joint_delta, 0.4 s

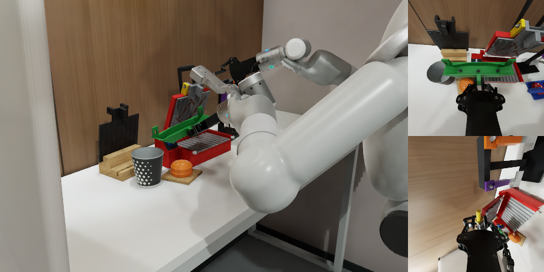R joints 45 23 -41 -100 127 -34 -54, 622 -62 241, 88 26 -39, -41 0 -91, 26. L joints -39 40 52 -112 -88 24 62, 550 150 126, 83 -5 -55, 1 -99 10, 12. Camera -152 909 467, 62 -71 -32, -75 -66 0

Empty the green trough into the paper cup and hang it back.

R500500500500500500500501 L529535454491459465436488
